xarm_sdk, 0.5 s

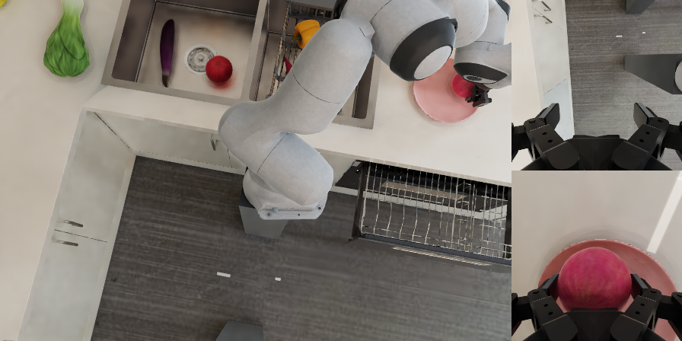R -482 -622 253, 3 -20 -98, -30 93 -20, 77. L 334 242 534, 1 -1 -100, -100 2 -1, 85. Camera -6 -7 1498, 4 -21 -98, -98 -18 0
right.set_servo_cartesian([-482.4, -622.3, 252.8, -168.4, -1.7, -162.6])
right.set_gripper_position(773)
left.set_servo_cartesian([333.8, 242.3, 534.5, -179.7, -0.8, -91.0])
left.set_gripper_position(849)

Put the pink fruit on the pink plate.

right.set_servo_cartesian([-483.6, -623.3, 244.4, -168.2, -2.0, -162.6])
right.set_gripper_position(419)
